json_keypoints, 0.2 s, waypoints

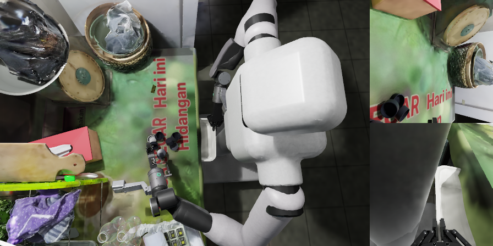R 76 -48 -46, 14 86 -50, 98 -4 19, 3. L 375 40 153, 24 -79 -56, 5 -57 82, 0. Camera 234 142 1041, -1 -21 -98, -100 5 0
{"right": {"points": [59.9, -150.6, 13.7, 64.9, -47.2, -47.9, 87.5, -48.2, -43.4]}, "left": {"points": [345.9, 134.5, 220.7, 375.7, 34.2, 161.1, 374.7, 45.6, 144.7]}}

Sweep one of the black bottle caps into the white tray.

{"right": {"points": [63.9, -148.1, 14.5, 67.7, -44.5, -46.8, 87.3, -44.9, -42.9]}, "left": {"points": [346.3, 131.6, 219.5, 375.8, 31.1, 160.1, 374.6, 42.5, 143.7]}}
